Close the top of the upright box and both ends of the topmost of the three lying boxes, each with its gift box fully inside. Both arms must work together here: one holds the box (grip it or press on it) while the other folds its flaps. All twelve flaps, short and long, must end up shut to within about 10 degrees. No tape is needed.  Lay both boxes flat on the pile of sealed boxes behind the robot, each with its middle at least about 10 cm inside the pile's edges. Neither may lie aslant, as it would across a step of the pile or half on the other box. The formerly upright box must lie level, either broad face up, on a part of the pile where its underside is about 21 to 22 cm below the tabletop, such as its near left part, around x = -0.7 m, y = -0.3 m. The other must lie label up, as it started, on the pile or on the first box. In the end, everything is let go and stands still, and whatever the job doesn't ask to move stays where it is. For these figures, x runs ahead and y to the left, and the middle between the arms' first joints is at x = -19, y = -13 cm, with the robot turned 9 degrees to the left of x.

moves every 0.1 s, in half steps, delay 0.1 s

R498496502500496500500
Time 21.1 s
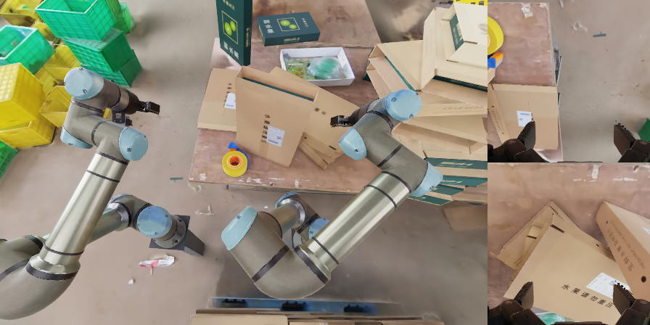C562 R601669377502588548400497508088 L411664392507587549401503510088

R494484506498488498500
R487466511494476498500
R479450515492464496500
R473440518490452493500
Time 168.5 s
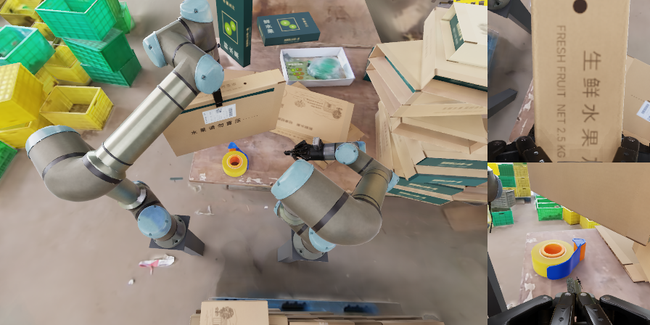C562 R554725379415546525527498596001 L478655398506600503471499596073

R500516500 L498500500498524500490
R500514500 L500500500500518500490
R500512500 L500500500500516500490
R500512500 L500498500500514498490
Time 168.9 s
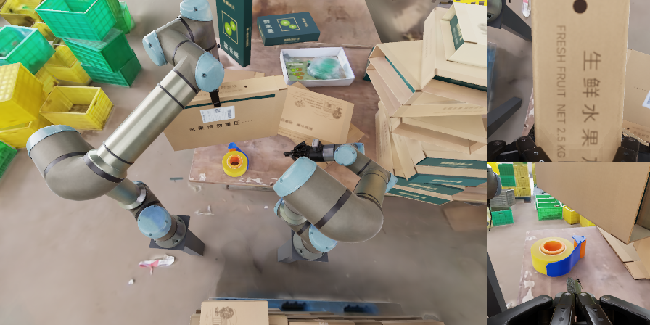C562 R554728379415546525527498596001 L478655398506600501484500599073

R500510502 L500498500500516498490
R500510500 L498498500500514498490
R500508500 L498500500500512500490
R500510500 L498500500500510500490
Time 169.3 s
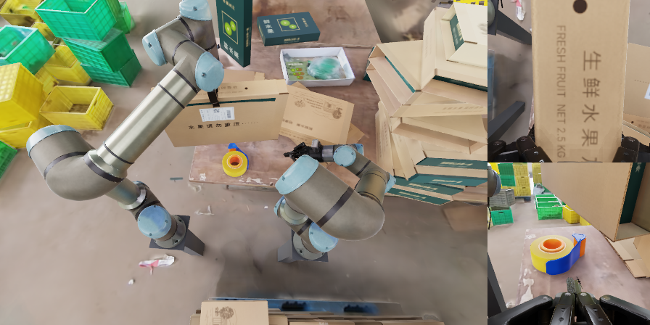C562 R554729380415546525527498596001 L478655398507600501494500600073

R500506500 L500500498500508500490
R500506500502500500500 L500498500500508500490
R500506500 L500498500500508500490
R500506500 L500498500500508500490
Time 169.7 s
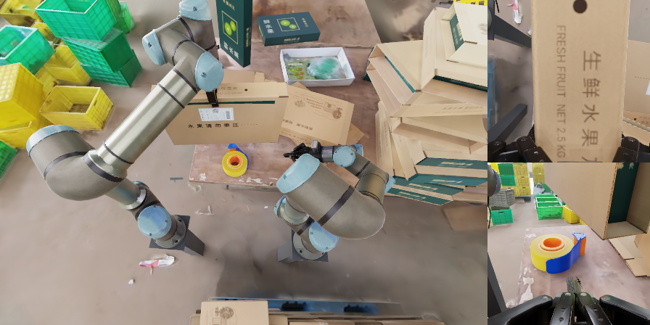C562 R554731380415546525527497596001 L478655398507600500500500600073

R500506500 L500500500500506500490
R500506500 L500500500500508500490
R500506500 L500500500498508500490
R500506500 L500500500498508500490
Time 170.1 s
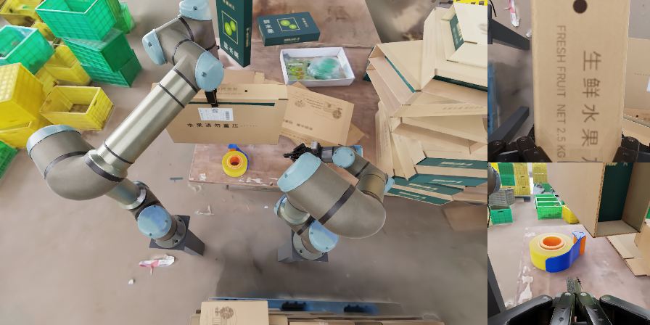C562 R554732380415546525527497596001 L478655398507600500505500600073

R500506500 L500498500500506498490
R500506500 L500498500500508498490
R500506500 L500498500500508498490
R500504500 L498500500500506500490
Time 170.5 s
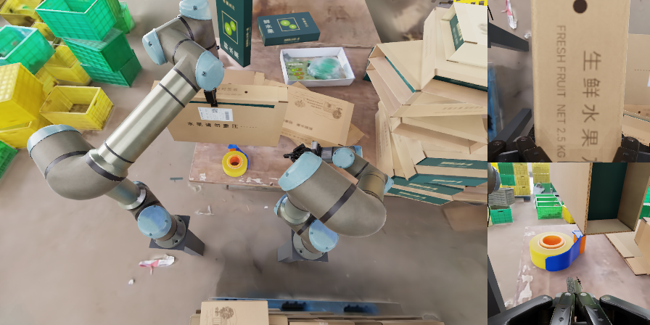C562 R554733380415546525527497596001 L478655398507600500510500600073

L498500500500514500490
L498500500500522500490
L498500500500524500490
L500498502500520500490
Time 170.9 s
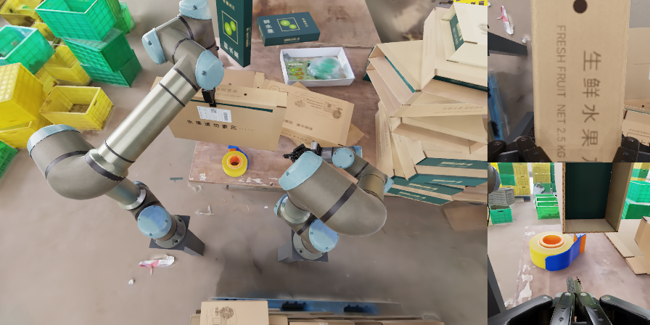C562 R554733380415546525527497596001 L478655398507600499520500598073

L500498502500510500490
L500498500
hold
hold
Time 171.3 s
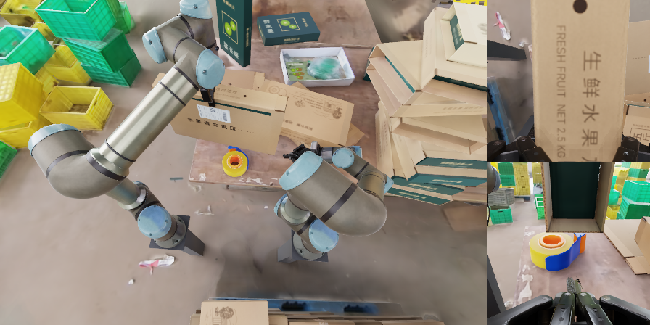C562 R554733380415546525527497596001 L478655398507600499526500596073

hold
R488500503
R476498507
R467496508
R469494510500500498500
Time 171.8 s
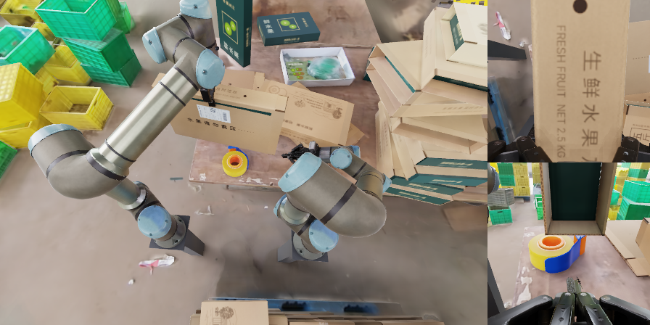C562 R552733380415546525527497596001 L478655398507600499526500597073

R469494510
R476494507
R476494505
R476494507498498498500
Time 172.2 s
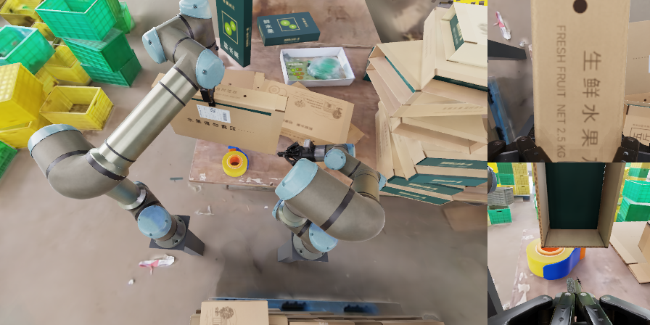C562 R547732382415547525527496596001 L478655398507600498526500597073

R469494510
R469494510
R469494510
R476496507
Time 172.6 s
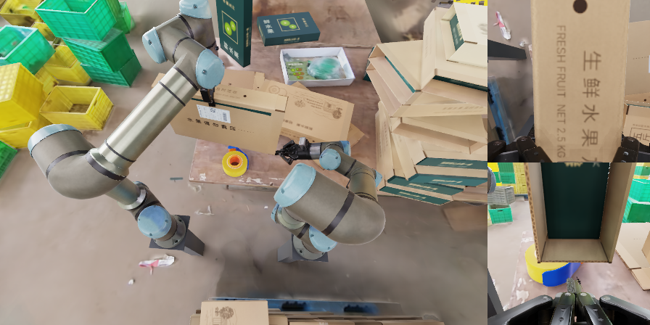C562 R541731384415547524526497596001 L478655398507600498526500597073

R486482503
R492466500
R496456500
R496458502
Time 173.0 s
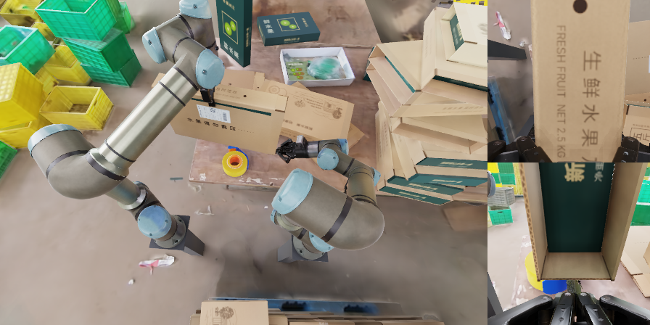C562 R539727384415547524526497597001 L478655398507600498526500597073

R498460502
R498462500
R500460500
R500456500
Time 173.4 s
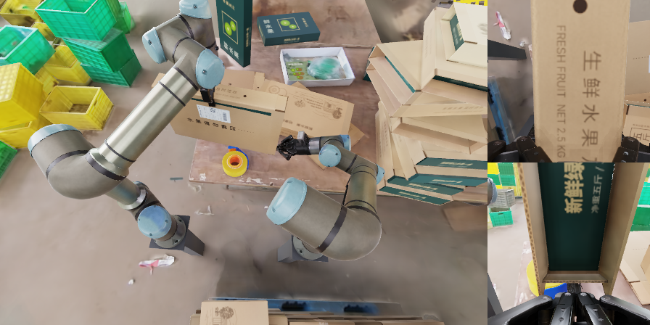C562 R538720384415547524526497597001 L478655398507600498526500597073

R512424497
R523396491
R525374489
R519372491
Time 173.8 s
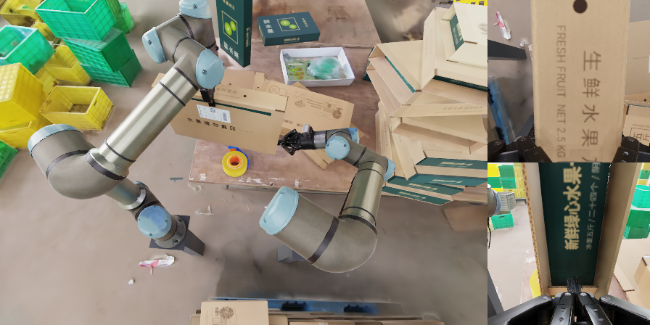C562 R541705383415547524526497597001 L478655398507600498526500597073

R512370493
R512370493
R512372493
R512372493
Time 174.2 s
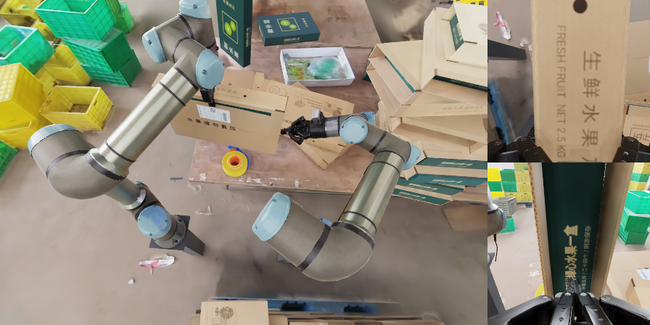C562 R543682381415547524526497597001 L478655398507600498526500597073

R512372493
R512370493
R508378494
R502386494
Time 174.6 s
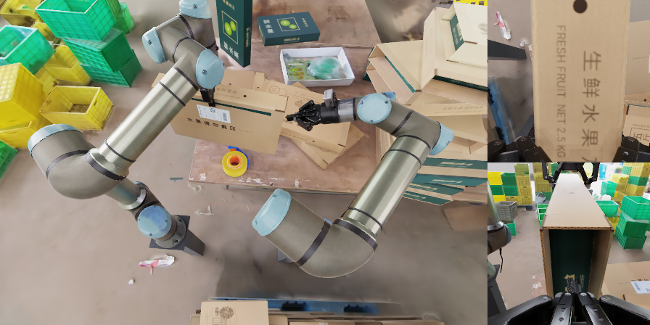C562 R545658380415547524526497596001 L478655398507600498526500597073

R498392496
R498392496
R488432501
R476472505
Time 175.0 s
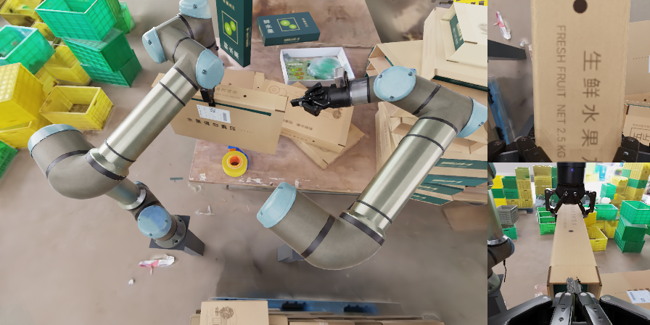C562 R545639380415547524526497596001 L478655398507600498526500597073

R467500508
R467500508
R467500508
R478512505
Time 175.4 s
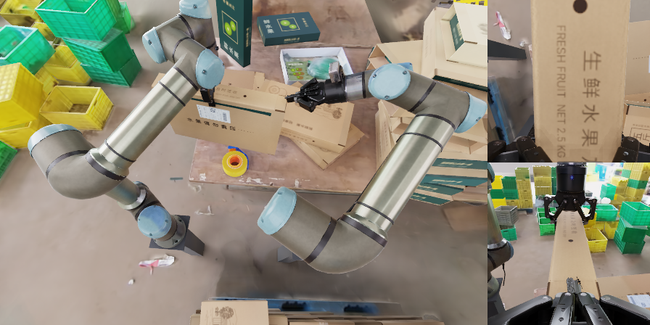C562 R540637381415547524526497596001 L478655398507600498526500597073

R488524501
R496532500
R494530500
R494530502
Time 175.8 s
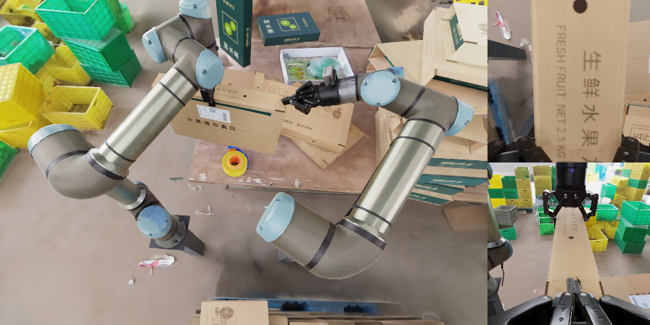C562 R538641382415547524526497596001 L478655398507600498526500597073

R496524502
R496526502
R496528500
R494532500
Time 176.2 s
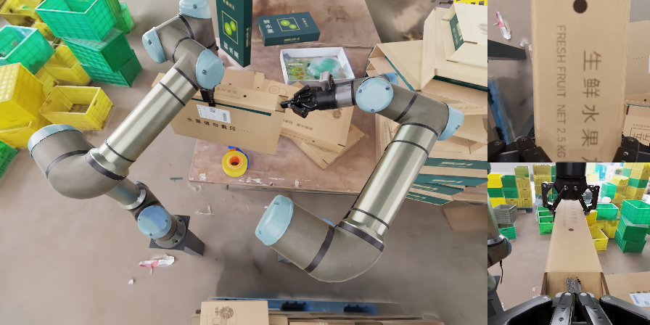C562 R537646382415547524526497596001 L478655398507600498526500597073

R496530500
R496530502
R496524502
R504524500
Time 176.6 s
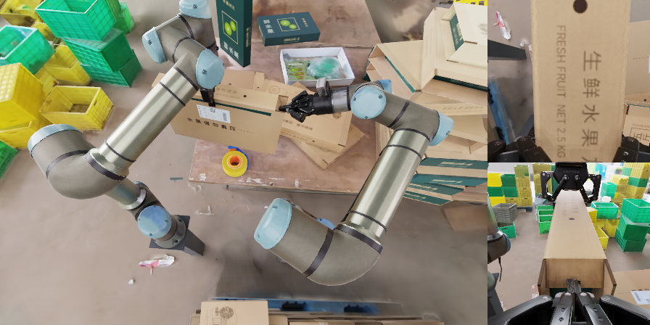C562 R537652382415547524526497596001 L478655398507600498526500597073

R512522499
R520526499
R520526501
R520526501
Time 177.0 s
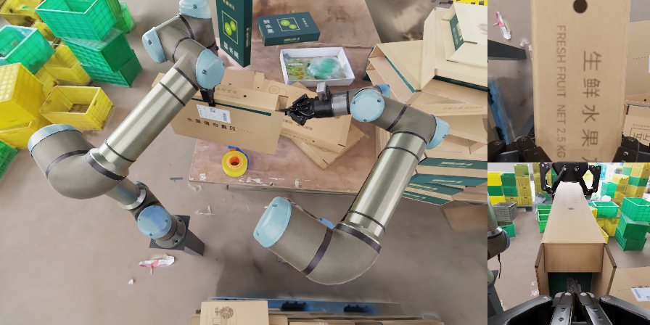C562 R539656383415547524526497596001 L478655398507600498526500597073

R518526501
R514518499
R514520501
R516520501
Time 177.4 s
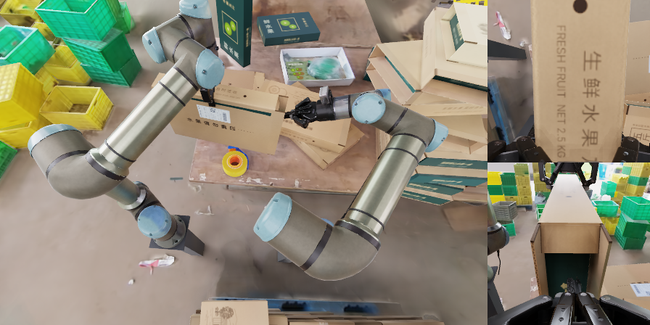C562 R542660383415547524526497596001 L478655398507600498526500597073

R520526501
R520526499
R520528499
R518526501
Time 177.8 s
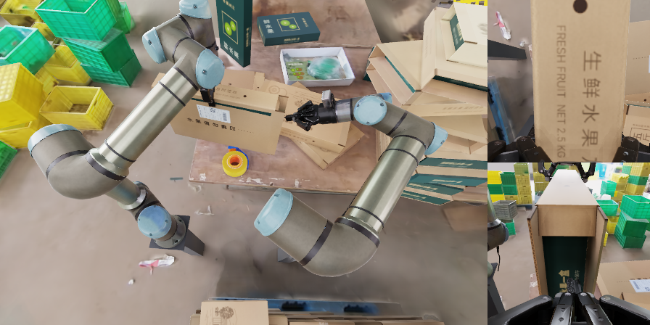C562 R545665383415547524526497596001 L478655398507600498526500597073

R514518501
R509512513
R505508522
R504508530
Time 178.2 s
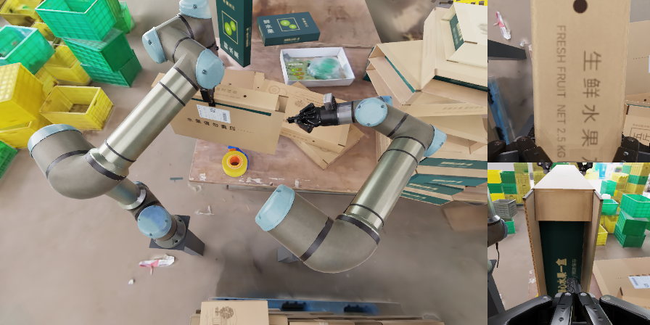C562 R548668384415547524526497596001 L478655398507600498526500597073

R504508530
R506508530
R504508530
R506506530
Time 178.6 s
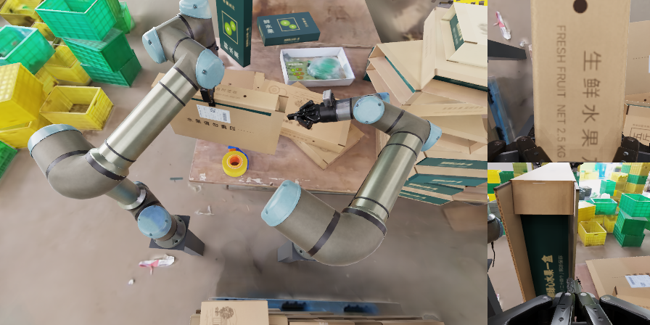C562 R549670390415547524526497597001 L478655398507600498526500597073

R504506532
R503504522
R489500511
R476498503
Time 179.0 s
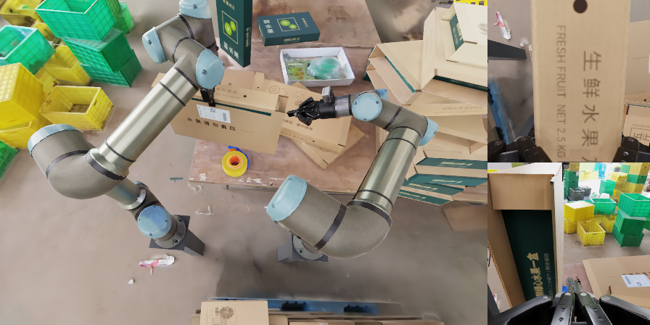C562 R549671395415547524526497597001 L478655398507600498526500597073

R466500502
R466500502
R474500502
R481500491
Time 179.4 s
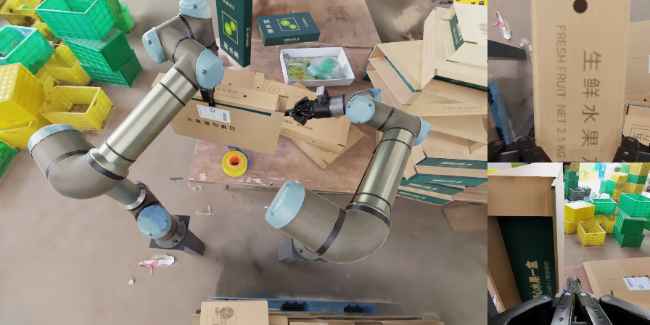C562 R544671395415547524526497596001 L478655398507600498526500597073

R483500479
R482500471
R482500473
R482500473
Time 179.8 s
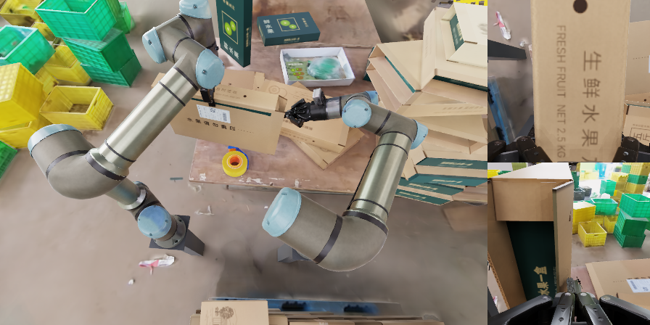C562 R541672392415547524526497597001 L478655398507600498526500597073

R482500473
R480500471
R482502471
R487500481
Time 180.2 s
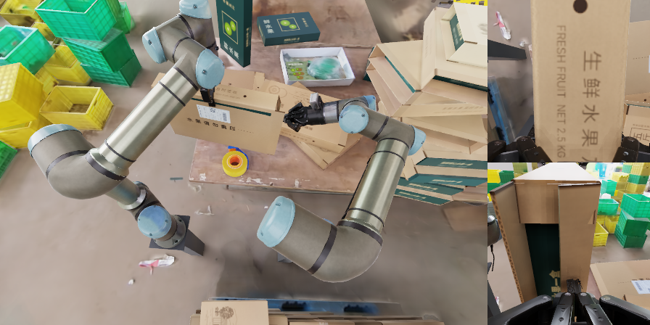C562 R538672387415547524526497596001 L478655398507600498526500597073

R503500484
R517500483
R525500479
R525498479
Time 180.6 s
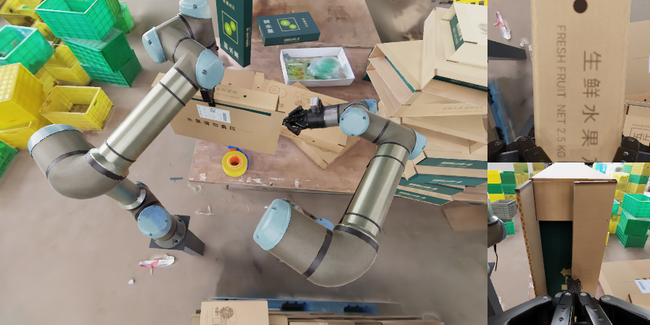C562 R539672383415547524526497597001 L478655398507600498526500597073

R525498479
R525498479
R525498479
R525498479
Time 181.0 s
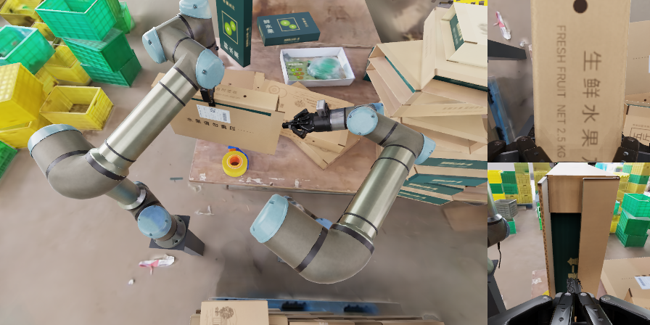C562 R543672380415547524526497597001 L478655398507600498526500597073

R519498485
R505498482
R493498476
R488500469
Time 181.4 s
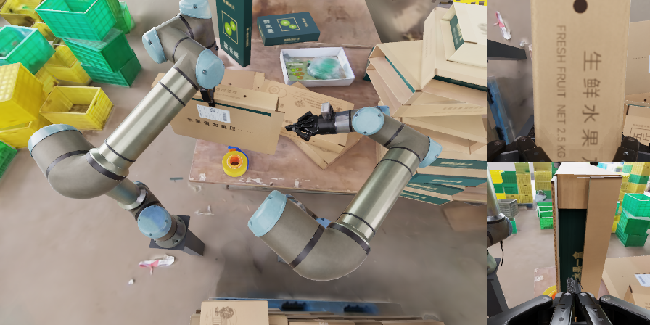C562 R546672376415547524526497597001 L478655398507600498526500597073

R488500469
R488500469
R490500467
R490502467
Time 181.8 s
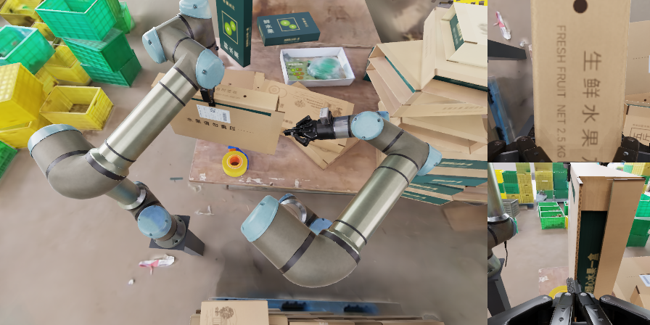C562 R544672371415547524526497596001 L478655398507600498526500597073

R490502471
R483502489
R476500505
R469500512
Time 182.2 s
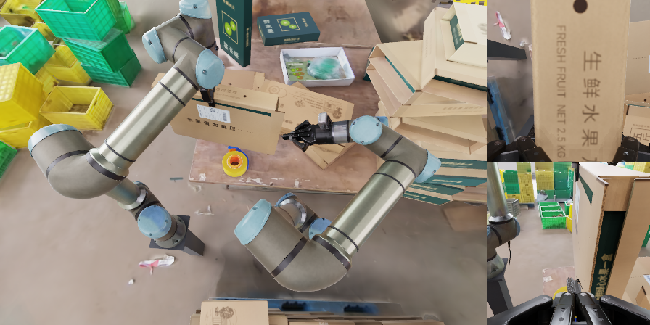C562 R541672367415547524526497596001 L478655398507600498526500597073

R469500512
R475500509
R485498517
R493498524
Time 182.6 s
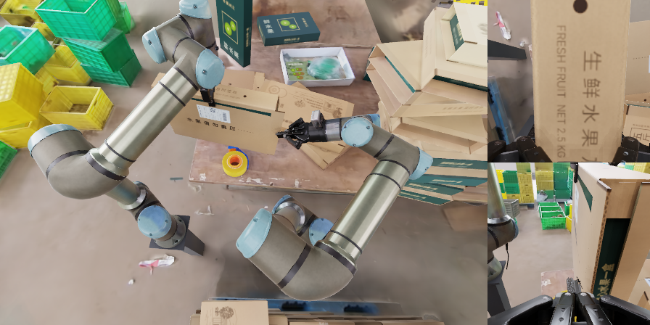C562 R536672370415547524526497596001 L478655398507600498526500597073

R496500532
R496498532
R496498532
R494496532
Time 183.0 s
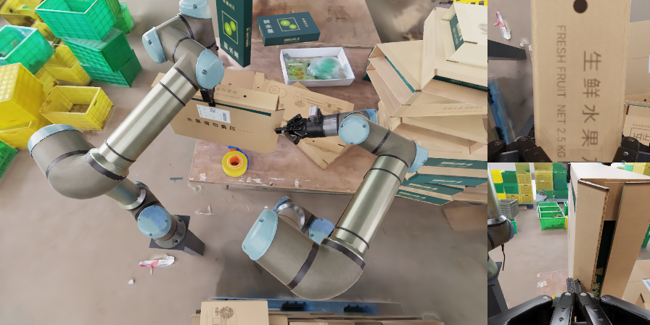C562 R535672375415547524526497597001 L478655398507600498526500597073

R496498534
R496496532
R494498532
R492496530
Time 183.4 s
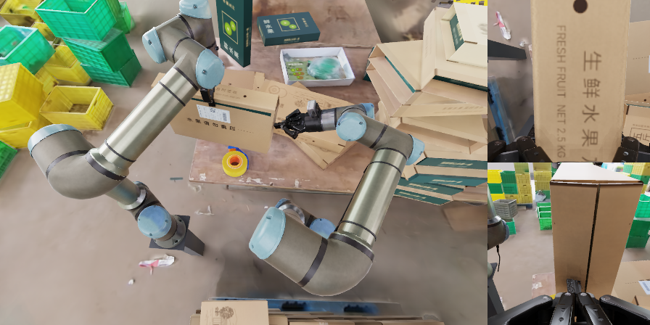C562 R535672381415547524526497596001 L478655398507600498526500597073

R505498516
R520496501
R531498492
R533498492
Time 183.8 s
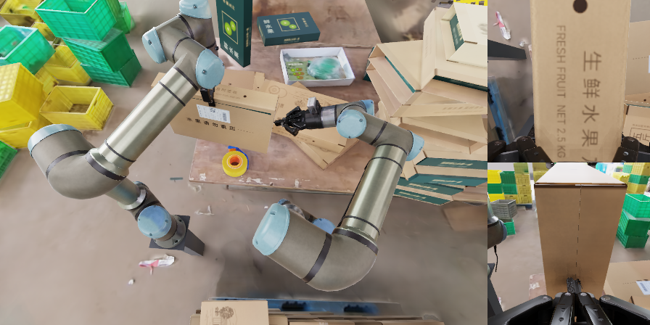C562 R536672383415547524526497597001 L478655398507600499526500597073

R531498492
R529498492
R526498494
R518498497
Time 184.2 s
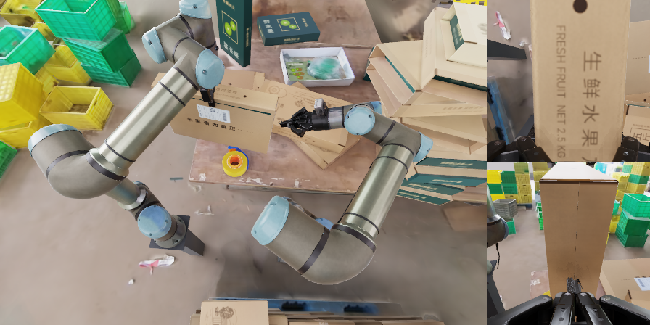C562 R542672381415547524526497597001 L478655398507600498526500597073

R516498497
R514498495
R518498495
R516498495
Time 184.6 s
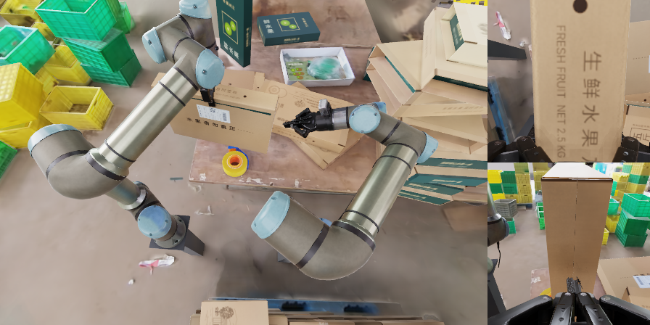C562 R545672381415547524526497596000 L478655398507600498526500597073

R516498497
R514498497
R512498497
R510498497
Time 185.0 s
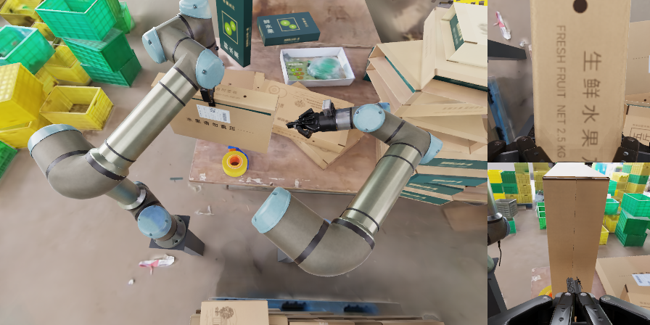C562 R548672380415547524526497596001 L478655398507600498526500597073

R510498497
R510500499
R510500499
R508498498
